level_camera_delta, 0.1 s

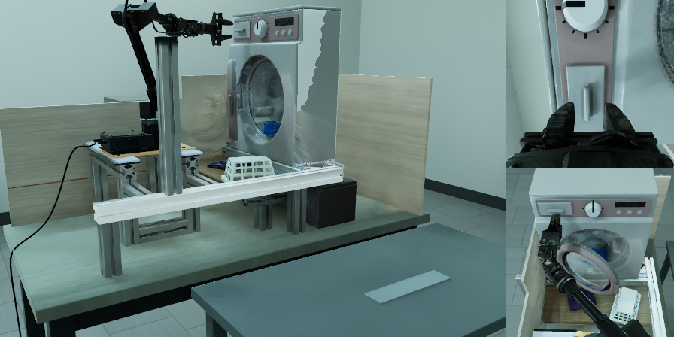R -73 -70 1604, 84 5 53, -5 100 -1, 33. Camera 353, 0 23 97, 100 0 0

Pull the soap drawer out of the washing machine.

R517498521502501495501
